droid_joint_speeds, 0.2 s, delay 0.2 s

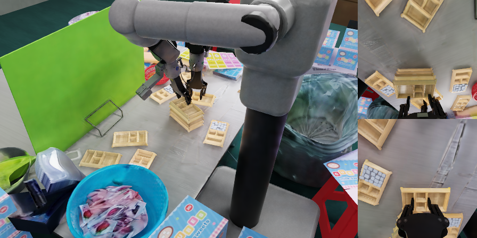R joints 88 29 -140 -96 -137 -35 -23, 327 -169 49, -1 -1 -100, -98 -20 1, 35. L joints -86 8 127 -82 129 -23 32, 327 -54 107, -13 -31 -94, 92 -40 0, 50. Camera -169 837 849, 39 -67 -64, -87 -50 -1

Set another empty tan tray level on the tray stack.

[0.34, 0.19, 0.10, -0.33, 0.20, -0.29, -0.10, 0.67, -0.03, 0.20, -0.02, -0.10, -0.16, -0.25, -0.15, 0.24]
